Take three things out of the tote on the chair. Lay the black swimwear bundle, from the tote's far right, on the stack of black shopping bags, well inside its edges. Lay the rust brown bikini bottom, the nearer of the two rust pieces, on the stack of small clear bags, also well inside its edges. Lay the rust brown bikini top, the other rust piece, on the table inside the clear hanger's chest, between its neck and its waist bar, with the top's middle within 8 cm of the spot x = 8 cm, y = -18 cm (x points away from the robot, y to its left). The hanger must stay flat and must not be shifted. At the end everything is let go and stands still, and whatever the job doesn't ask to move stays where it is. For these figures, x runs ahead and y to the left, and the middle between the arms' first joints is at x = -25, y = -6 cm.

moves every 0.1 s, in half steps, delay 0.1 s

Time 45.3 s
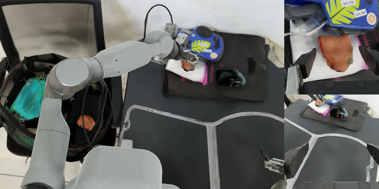C567 R603795333477560576596501528101e585766194 L546838430545587522585467458078e442743363

hold
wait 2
L491478496
L484458491
L472428485
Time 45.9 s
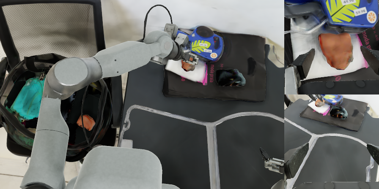C567 R603795333477560576596501528101e585766194 L545837429544587522585468458081e440741363

L469414478502502500500
L465418470506510501500
L466428466509518504500e439454492
L466440462509520504500e445458489
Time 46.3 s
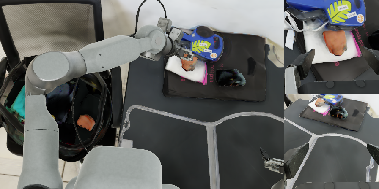C567 R603795333477560576596501528101e585766194 L538823426544587523584470454081e430732362

L468442464509518502500
L466448464507516505500
L466454466507516505500
L481470479505510503500e479460488
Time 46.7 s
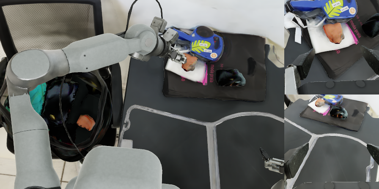C567 R603795333477560576596501528101e585766194 L531812419544587523578475443081e420724360

L492488491e496472493
hold
hold
L504498497
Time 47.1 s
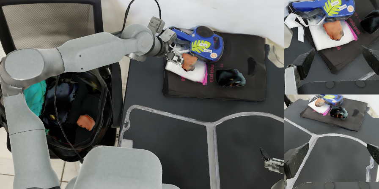C567 R603795333477560576596501528101e585766194 L529810418544587523577477440081e418720359

L504498497
hold
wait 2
L478500492502508500500
L456500485502514502500
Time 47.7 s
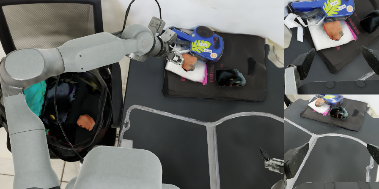C567 R603795333477560576596501528101e585766194 L529810417544587522576477439081e417719358

L431500482503518504500e452462477
L430500478505522505500e455452472
L423500481508522507500
L422502477505522505500
